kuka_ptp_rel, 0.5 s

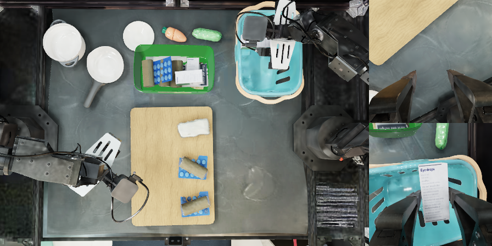R joints -49 -13 28 6 54 -50, 255 -217 176, 21 30 -93, 98 -5 20, 38. L joints -11 -10 28 0 72 24, -53 182 152, -2 -2 -100, -82 57 1, 44. Camera 16 -9 868, 4 -2 -100, 0 -100 2

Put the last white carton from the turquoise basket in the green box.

R: PTP_REL {A1 9.14, A2 6.46, A3 -6.41, A4 -4.26, A5 -0.67, A6 11.12}
R: GRIP(34.4)
L: GRIP(42.8)
